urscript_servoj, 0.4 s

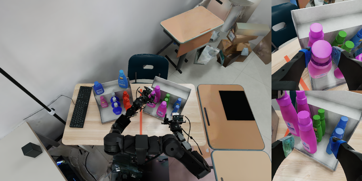R joints -53 51 15 135 46 -21 -7, 262 -212 276, 93 9 -35, 9 -100 0, 59. L joints -40 -2 41 80 -25 2 43, 429 -87 277, 71 -56 -43, -63 -78 -1, 34. Camera -180 11 1345, 51 3 -86, 3 -100 -2
servoj([-0.9226, 0.8886, 0.2534, 2.3546, 0.8040, -0.3751, -0.1183]) # right
rq_move(90) # right
servoj([-0.6982, -0.0398, 0.7165, 1.3960, -0.4404, 0.0433, 0.7561]) # left
rq_move(160) # left

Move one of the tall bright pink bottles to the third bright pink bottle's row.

rq_move(88) # right
servoj([-0.7731, -0.0004, 0.8045, 1.2082, -0.5046, 0.0530, 0.6331]) # left
rq_move(253) # left
